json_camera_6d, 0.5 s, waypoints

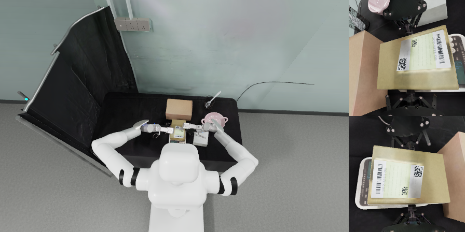R 100 114 1438, -59 13 80, 9 -97 23, 0. L -37 100 1445, 63 7 77, -9 100 -2, 0. Camera 1377, 1 -49 -87
{"right": {"position": [0.100, 0.114, 1.438], "rotation": [-0.801, -0.211, -0.560, 0.092, -0.968, 0.232], "gripper": 0.000}, "left": {"position": [-0.037, 0.100, 1.445], "rotation": [0.772, 0.055, -0.633, -0.089, 0.996, -0.023], "gripper": 0.000}}

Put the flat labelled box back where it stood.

{"right": {"position": [0.096, 0.100, 1.416], "rotation": [-0.798, -0.205, -0.567, 0.089, -0.970, 0.226], "gripper": 0.000}, "left": {"position": [-0.032, 0.090, 1.422], "rotation": [0.764, 0.056, -0.643, -0.090, 0.996, -0.020], "gripper": 0.000}}
